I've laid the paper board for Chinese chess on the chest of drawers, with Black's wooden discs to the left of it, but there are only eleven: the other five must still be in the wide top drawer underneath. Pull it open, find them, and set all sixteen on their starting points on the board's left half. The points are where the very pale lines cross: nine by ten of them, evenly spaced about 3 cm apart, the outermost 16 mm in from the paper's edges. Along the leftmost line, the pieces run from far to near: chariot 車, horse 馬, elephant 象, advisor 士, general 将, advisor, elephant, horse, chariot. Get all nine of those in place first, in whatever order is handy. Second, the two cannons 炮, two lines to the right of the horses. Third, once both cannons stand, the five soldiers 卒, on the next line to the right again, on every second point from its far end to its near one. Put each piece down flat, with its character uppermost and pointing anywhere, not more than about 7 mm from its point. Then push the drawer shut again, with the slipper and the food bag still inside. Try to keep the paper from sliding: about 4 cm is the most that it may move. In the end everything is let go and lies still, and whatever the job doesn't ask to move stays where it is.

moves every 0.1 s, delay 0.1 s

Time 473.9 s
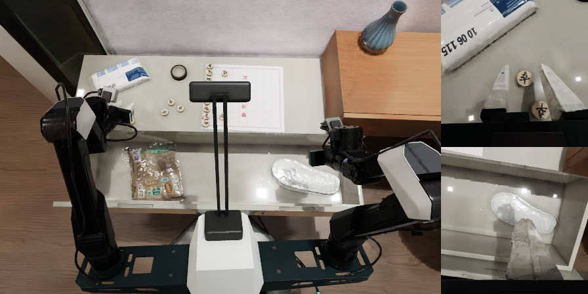C572 R577716320495588548599500511000 L413726371520558579597500475041

L502508500
L503509500
L503508501
L504507501
L504504500
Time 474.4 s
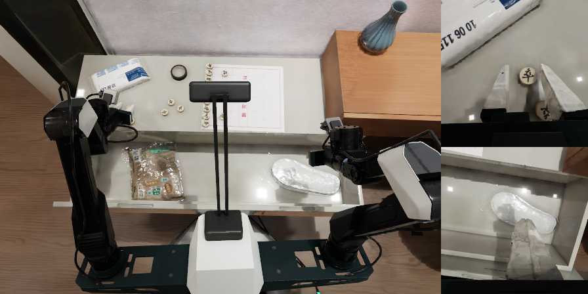C572 R577716320495588548599500511000 L413730371519559579597501476041

L503501500
L503499501
L503499501
L503499500
L502500500
hold
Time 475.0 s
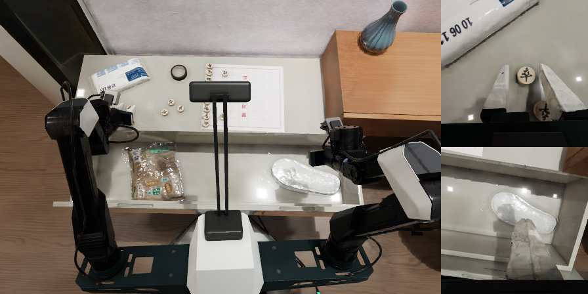C572 R577716320495588548599500511000 L413730371519559579597500476041

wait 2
L501504501
L502509501
L502512500
L501512500
L500507500500500500475
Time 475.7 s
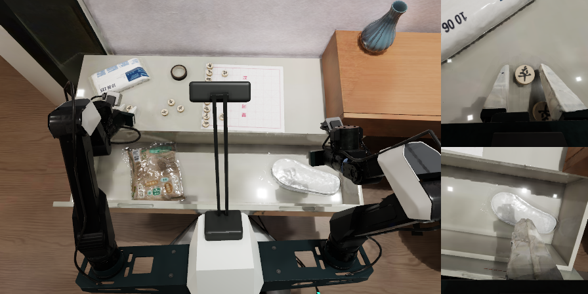C572 R577716320495588548599500511000 L414733371519559579597500476041

L500502501500499500475
L500500501500500500485
L501500501500500500492
L500500501500500501492
L500500500500500500492
L500487500
L500475500
